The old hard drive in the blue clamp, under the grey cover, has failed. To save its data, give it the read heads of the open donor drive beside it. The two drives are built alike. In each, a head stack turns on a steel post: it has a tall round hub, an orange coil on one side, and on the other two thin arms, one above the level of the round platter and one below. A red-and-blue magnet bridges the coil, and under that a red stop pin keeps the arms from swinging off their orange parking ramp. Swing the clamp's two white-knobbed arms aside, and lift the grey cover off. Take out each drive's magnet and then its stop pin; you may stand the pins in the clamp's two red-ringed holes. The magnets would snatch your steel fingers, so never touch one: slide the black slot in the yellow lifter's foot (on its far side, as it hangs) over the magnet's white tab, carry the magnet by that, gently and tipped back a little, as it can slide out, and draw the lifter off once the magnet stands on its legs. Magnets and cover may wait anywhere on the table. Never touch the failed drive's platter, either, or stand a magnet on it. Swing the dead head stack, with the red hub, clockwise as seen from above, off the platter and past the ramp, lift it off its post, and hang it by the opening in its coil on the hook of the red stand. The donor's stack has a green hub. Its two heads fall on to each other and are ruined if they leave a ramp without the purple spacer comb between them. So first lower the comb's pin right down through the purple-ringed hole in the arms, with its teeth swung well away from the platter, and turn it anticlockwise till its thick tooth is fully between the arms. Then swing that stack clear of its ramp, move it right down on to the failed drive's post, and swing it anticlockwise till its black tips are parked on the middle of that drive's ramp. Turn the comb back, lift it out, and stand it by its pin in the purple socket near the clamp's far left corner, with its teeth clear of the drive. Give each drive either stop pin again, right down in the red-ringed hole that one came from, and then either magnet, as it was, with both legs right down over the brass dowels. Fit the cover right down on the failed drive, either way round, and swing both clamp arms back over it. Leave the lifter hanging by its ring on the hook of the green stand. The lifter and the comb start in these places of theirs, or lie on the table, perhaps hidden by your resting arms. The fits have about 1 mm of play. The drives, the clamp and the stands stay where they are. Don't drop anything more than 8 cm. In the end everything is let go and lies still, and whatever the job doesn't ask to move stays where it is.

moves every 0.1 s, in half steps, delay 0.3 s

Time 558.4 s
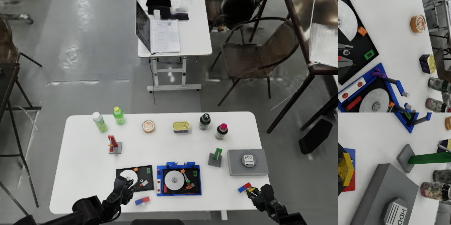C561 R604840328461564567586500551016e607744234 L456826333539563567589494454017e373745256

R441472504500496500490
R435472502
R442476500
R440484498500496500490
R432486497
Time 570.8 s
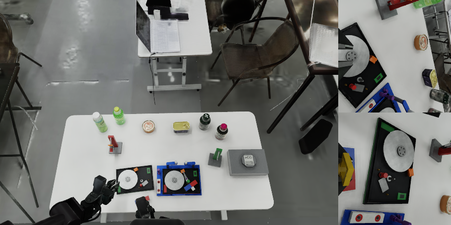C561 R467844312478570567595500531016e552777239 L434824333539563567589494454017e365733250

R500476492513500506490e522496504
R499470496517498505490
R501474525512488503490
R504480553504478501490
R509482550502486499490
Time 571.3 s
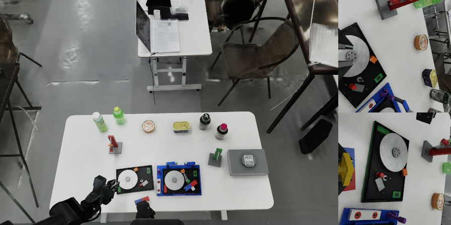C561 R467840311476564573595500531016e555777238 L434824333539563567589494454017e365733250

R509482550502486499490
R505488549498476499490
R511484570501474498490
R513480572502476499490
R510486546502486499490
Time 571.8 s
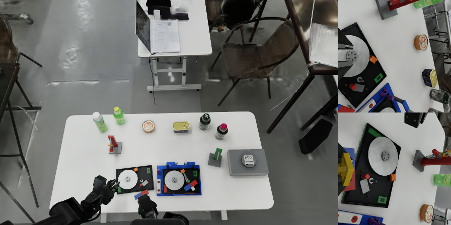C561 R467837319464563569589500546016e560775246 L434824333539563567589494454017e365733250

R509490540501490498490
R503494534498486499490
R509492540501486498490
R508494531501490498490
R504504516
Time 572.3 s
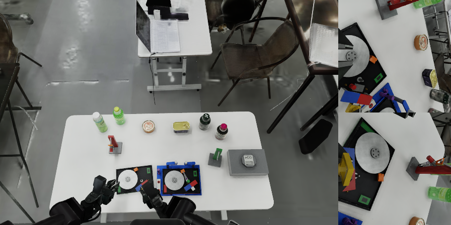C561 R468835331453563562580500561016e565771256 L434824333539563567589494454017e365733250

R501512504
R498516499
R496514499
R497514497
R497514497
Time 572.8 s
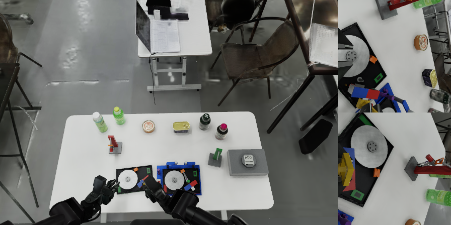C561 R470836336450564559576499565016e565769261 L434824333539563567589494454017e365733250

R496510499
R496504499
R496500499
R496498499
R496498499
